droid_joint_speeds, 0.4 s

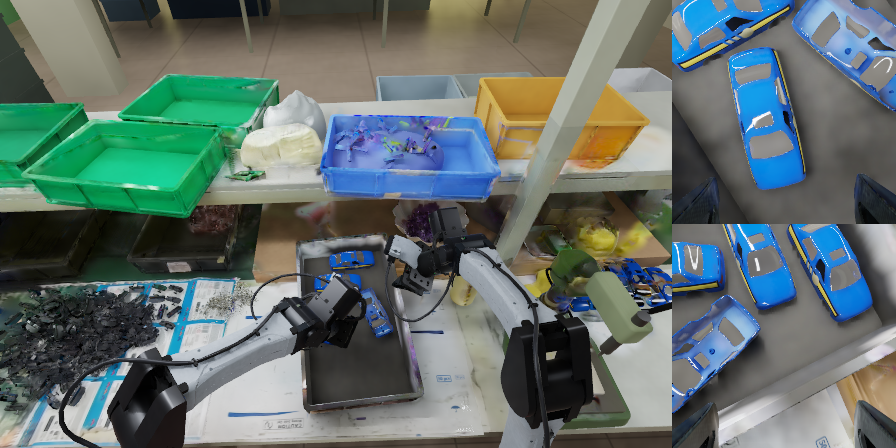R joints 8 106 91 -45 -26 -58, 443 -175 180, 38 50 -78, 91 -36 21, 67. L joints -49 106 85 -39 -18 -16, 339 -7 145, 54 -16 -82, -45 -89 -12, 67. Camera -80 -21 890, 70 0 -71, -3 -100 -3

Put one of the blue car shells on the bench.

[0.02, 0.35, 0.46, -0.29, -0.07, -0.37, 0.33, 0.08, 0.18, 0.24, -0.09, -0.12, -0.24, 0.31]
